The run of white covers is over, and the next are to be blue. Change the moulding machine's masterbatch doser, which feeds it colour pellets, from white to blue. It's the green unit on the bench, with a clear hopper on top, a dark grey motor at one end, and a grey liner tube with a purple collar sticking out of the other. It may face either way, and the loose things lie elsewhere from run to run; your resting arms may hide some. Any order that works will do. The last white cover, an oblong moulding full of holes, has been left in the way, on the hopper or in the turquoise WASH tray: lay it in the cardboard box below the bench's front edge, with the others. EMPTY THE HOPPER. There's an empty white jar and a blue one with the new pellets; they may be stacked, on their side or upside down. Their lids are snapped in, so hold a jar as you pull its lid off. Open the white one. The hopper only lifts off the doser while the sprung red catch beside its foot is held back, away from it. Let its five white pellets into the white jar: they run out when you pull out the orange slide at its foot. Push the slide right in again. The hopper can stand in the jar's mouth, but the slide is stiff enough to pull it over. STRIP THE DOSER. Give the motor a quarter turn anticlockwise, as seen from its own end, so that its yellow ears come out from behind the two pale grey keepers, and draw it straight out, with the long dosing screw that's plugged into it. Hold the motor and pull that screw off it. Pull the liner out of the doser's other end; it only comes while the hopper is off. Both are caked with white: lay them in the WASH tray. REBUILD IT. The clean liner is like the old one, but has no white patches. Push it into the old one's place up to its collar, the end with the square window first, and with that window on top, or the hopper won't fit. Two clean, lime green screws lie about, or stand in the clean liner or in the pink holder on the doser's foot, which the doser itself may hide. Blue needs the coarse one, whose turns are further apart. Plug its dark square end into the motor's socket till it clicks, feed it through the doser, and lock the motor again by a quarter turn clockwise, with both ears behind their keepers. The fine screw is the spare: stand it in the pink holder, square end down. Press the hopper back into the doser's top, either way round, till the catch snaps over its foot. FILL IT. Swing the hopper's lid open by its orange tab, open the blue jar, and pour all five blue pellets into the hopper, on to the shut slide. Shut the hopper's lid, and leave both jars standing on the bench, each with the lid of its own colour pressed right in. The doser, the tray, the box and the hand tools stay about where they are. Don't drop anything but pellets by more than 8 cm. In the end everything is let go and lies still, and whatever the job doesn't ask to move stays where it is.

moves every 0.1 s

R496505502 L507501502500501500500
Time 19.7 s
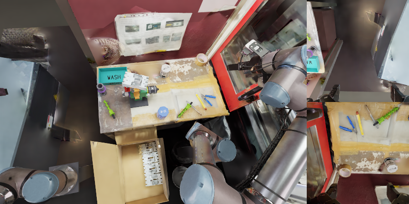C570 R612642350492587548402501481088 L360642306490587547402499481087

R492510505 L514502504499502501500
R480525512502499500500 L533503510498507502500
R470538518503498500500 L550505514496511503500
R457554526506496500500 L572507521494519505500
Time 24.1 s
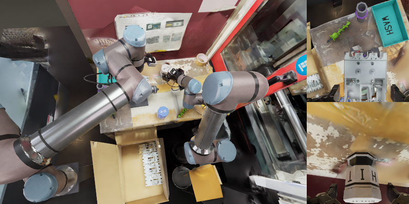C570 R548732395461561569413500450088 L493676343501600500519500598087

R490535517 L499511500
R491530514 L499506499
R493521510 L499503499
R495514506 L500502499
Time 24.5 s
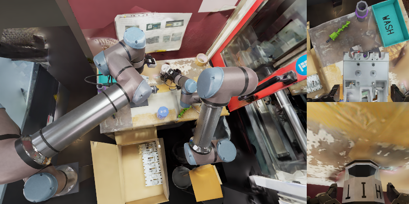C570 R545740399461562569413500451088 L493678343500600500519500598087

R497508504500500500460 L500501500500500500460
R498505502500500500460 L500501500500500500460
R499503501500500500460 L500500500500500500460
R499502501
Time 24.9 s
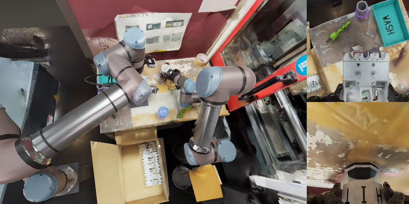C570 R545741400461562569413500451077 L493678343500600500519500598075

R499501501500500500460 L500500500500500500460
R499501500500500500460 L500500500500500500460
R500501500500500500460 L500500500500500500460
R500501500500500500460
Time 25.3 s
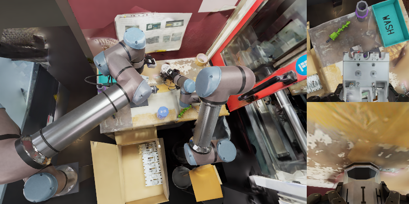C570 R545741400461561569413500451068 L493678343500600500519500598075

hold
R500493499 L500493500
R500485499 L500485500
R501463493 L500469493500502500490
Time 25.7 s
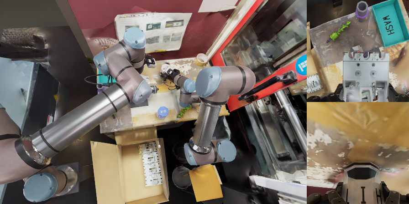C570 R545741400461561569413500451068 L493678343500600500519500598075

R501442487500499500490 L501454486500503500490
R500423472500498500490 L501451459501508500490
R498411457499497499490 L502452435501512499490
R493408441499496499490 L501461412501517499490
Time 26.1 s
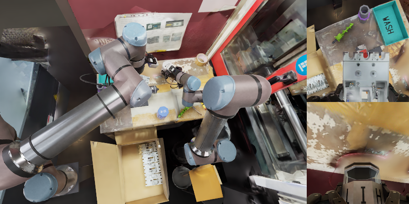C570 R545725395461562568413500450068 L493667335500600500524500597075

R489409428499496499490 L500471397500521500490
R482417416499496499490 L498483389500525500490
R477426407499496499490 L497493385500528500490
R470439400499496499490 L496506385500531500490
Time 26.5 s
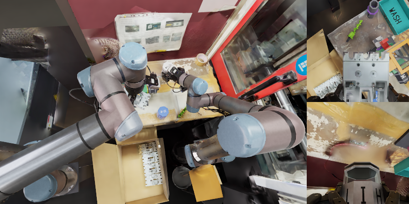C570 R540704377459563566415500447068 L493662309500600500543500590075

R464450395500495499490 L495516385500533500490
R458465393500495499490 L495529389500535500490
R453478391501495500490 L494540392500536500490
R448494392501495500490 L493554399500538500490
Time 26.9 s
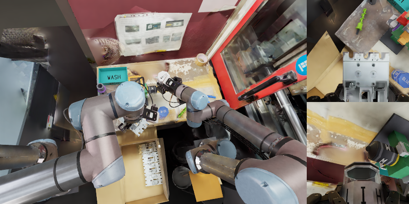C570 R530694352457564564417501444068 L492668282500600500566500575075

R445507394502495501490 L493565405500539500490
R442524399502495501490 L493577414500540500490
R441536404502495502490 L493585421500540500490
R441553413502495502490 L493593431500540500490
